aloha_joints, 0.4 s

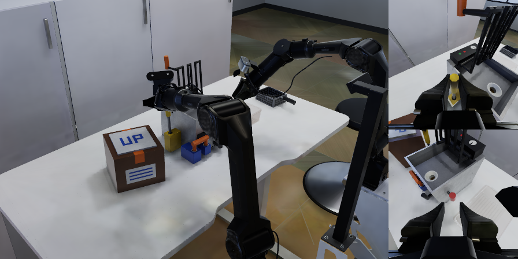R joints 3 100 -77 43 48 -69, 431 -145 150, 44 51 -74, 75 -66 0, 30. L joints -10 109 -87 -65 29 70, 521 91 179, 67 -54 -50, -60 -80 5, 16. Camera -366 801 762, 63 -58 -52, -68 -73 0
[-0.183, 1.909, -1.521, -1.139, 0.512, 1.218, 0.16, 0.055, 1.745, -1.351, 0.757, 0.839, -1.197, 0.30]

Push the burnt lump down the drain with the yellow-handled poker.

[-0.199, 1.868, -1.389, -1.427, 0.440, 1.557, 0.01, 0.055, 1.745, -1.351, 0.757, 0.839, -1.197, 0.31]
